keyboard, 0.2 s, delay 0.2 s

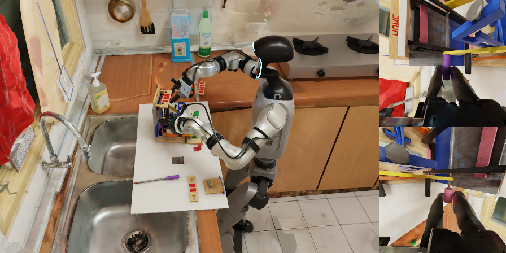R -86 801 1149, -68 71 -16, -73 -68 9, 16. L -104 803 985, -69 43 58, 50 87 -5, 12. Camera 919, 0 64 77, 100 0 0

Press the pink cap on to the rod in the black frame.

R> s1 x16 L> x12
